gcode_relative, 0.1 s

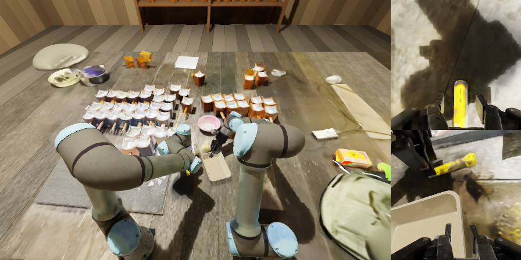R 504 -67 32, -46 50 -73, 88 20 -42, 28. L 398 82 38, -18 -4 -98, -24 97 0, 48. Camera -114 22 978, 66 1 -75, 1 -100 -1

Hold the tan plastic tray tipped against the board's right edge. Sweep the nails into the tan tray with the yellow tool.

T1 G91 G1 X0.0 Y0.0 Z0.0 A0.0 B0.0 C0.0 S27.4
T2 G91 G1 X-1.2 Y-0.7 Z-4.5 A0.0 B0.0 C0.0 S47.7
